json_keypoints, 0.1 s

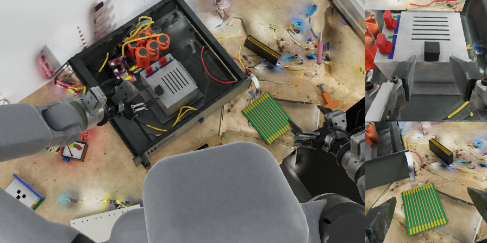R 292 -327 176, 77 23 -59, 26 -96 -3, 88. L 436 49 133, 34 -73 -59, -90 -43 0, 41. Camera 4 45 1293, 28 -5 -96, -19 -98 0
{"right": {"points": [199.2, -354.3, 247.6, 277.6, -274.7, 178.0, 306.2, -379.0, 175.0]}, "left": {"points": [394.9, 136.6, 204.0, 408.3, 35.7, 133.5, 463.7, 61.8, 133.3]}}

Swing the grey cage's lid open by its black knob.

{"left": {"points": [398.5, 129.4, 200.9, 414.9, 29.7, 130.4, 465.5, 53.5, 130.7]}}
